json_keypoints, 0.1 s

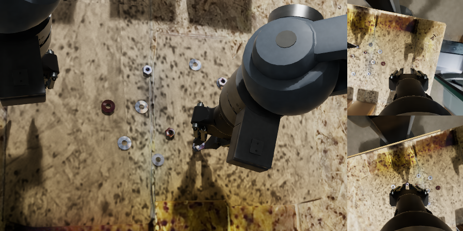R 326 -34 27, 0 0 -100, 32 95 0, 13. L 399 233 42, 0 0 -100, -12 99 0, 32. Camera 148 199 700, 31 -26 -91, -9 -97 25
{"right": {"points": [325.9, -34.1, 146.7, 321.0, -50.0, 26.7, 331.6, -18.4, 26.7]}, "left": {"points": [398.2, 233.1, 161.8, 395.4, 258.8, 41.8, 401.7, 207.7, 41.8]}}

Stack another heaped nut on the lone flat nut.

{"right": {"points": [326.1, -33.5, 143.6, 323.6, -43.2, 23.6, 329.9, -24.2, 23.6]}, "left": {"points": [398.1, 233.3, 161.7, 395.3, 259.1, 41.7, 401.6, 207.5, 41.7]}}
